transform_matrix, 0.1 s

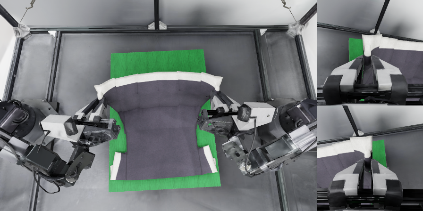R 48 -169 239, 93 16 -34, 7 -96 -25, 11. L 27 154 239, 93 -19 -31, -10 -95 28, 12. Camera -156 -7 799, 29 0 -96, 0 -100 0
right matrix: 0.369 0.073 0.927 0.048 -0.210 -0.964 0.160 -0.169 0.905 -0.254 -0.341 0.239; gripper: 0.011
left matrix: 0.348 -0.097 0.933 0.027 0.231 -0.955 -0.186 0.154 0.909 0.280 -0.309 0.239; gripper: 0.012

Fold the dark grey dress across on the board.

right matrix: 0.202 0.199 0.959 0.028 -0.214 -0.946 0.242 -0.173 0.956 -0.254 -0.148 0.264; gripper: 0.000
left matrix: 0.182 -0.206 0.961 0.008 0.222 -0.944 -0.245 0.153 0.958 0.258 -0.126 0.264; gripper: 0.000
